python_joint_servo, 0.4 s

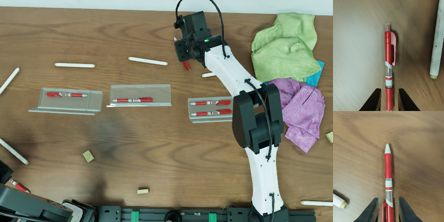R joints 22 139 112 -30 0 0, 562 -34 69, 53 20 -83, 36 -93 0, 17. L joints 67 82 45 -38 3 13, 108 507 78, 13 24 -96, 83 -55 -3, 17. Camera 37 40 930, 32 -2 -95, 1 -100 2
right.servo_j([0.376, 2.419, 1.961, -0.521, 0.004, -0.004])
right.gripper.move(0.017)
left.servo_j([1.170, 1.439, 0.793, -0.669, 0.055, 0.219])
left.gripper.move(0.017)

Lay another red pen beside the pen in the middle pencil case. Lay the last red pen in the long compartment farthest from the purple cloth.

right.servo_j([0.377, 2.416, 1.945, -0.522, 0.000, 0.000])
right.gripper.move(0.016)
left.servo_j([1.181, 1.440, 0.752, -0.654, 0.072, 0.214])
left.gripper.move(0.016)
